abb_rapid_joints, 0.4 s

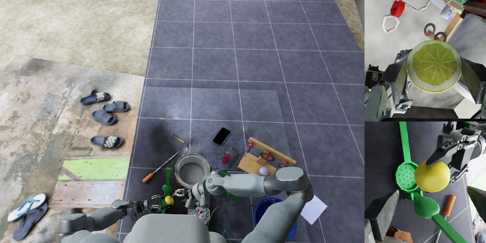R joints 10 50 -96 104 -27 14 -10, 262 27 195, -12 67 -74, 17 74 65, 79. L joints 46 -47 54 -57 98 37 -66, 257 71 146, 21 -98 -2, 82 19 -54, 58. Camera 73 -28 1434, 49 3 -87, 4 -100 -1
T_ROB_R: MoveAbsJ [9.8,49.5,-95.6,103.7,-27.5,13.6,-10.2], vmax, fine, tool0;
T_ROB_R: g_MoveTo 79.0;
T_ROB_L: MoveAbsJ [45.9,-47.1,53.8,-56.6,97.8,37.0,-65.7], vmax, fine, tool0;
T_ROB_L: g_MoveTo 58.0;

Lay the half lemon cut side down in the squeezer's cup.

T_ROB_R: MoveAbsJ [4.4,56.3,-94.7,97.7,-27.6,10.3,-8.4], vmax, fine, tool0;
T_ROB_R: g_MoveTo 80.3;
T_ROB_L: MoveAbsJ [45.9,-47.1,53.8,-56.6,97.8,36.9,-65.8], vmax, fine, tool0;
T_ROB_L: g_MoveTo 17.0;
